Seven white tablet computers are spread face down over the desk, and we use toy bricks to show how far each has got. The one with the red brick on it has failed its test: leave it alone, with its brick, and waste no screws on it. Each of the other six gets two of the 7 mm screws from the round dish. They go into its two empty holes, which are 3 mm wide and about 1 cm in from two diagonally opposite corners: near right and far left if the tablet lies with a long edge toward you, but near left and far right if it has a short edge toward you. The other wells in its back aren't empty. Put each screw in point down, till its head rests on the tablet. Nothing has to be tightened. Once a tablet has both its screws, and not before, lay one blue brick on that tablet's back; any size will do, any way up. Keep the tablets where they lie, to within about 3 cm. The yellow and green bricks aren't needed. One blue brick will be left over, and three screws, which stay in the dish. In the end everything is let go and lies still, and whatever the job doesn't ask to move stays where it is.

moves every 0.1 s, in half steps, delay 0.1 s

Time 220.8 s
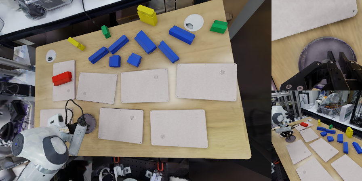C573 R385666219503600499466500406016e434513164

R497512500
R496516498
R493520497
R492524496
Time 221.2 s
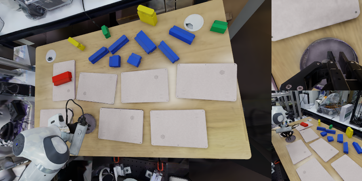C573 R386667219504600500467501406016e434514165

R491524494
R489524495
R489522495
R488518496
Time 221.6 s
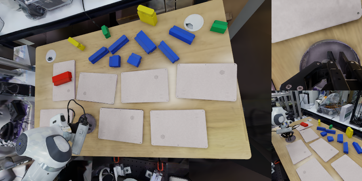C573 R386669219504600500467501406016e434514167

R487516495
R487516495
R485514496
R486514498
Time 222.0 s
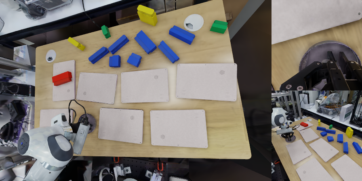C573 R387670219504600500467501406016e434515168

R486514498
R486514498
R486512498
R486512498
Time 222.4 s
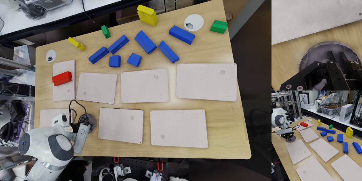C573 R387670219504600500467501406016e434515169

R486512498
R486514498498504501494
R486514498498504501494
R490510500
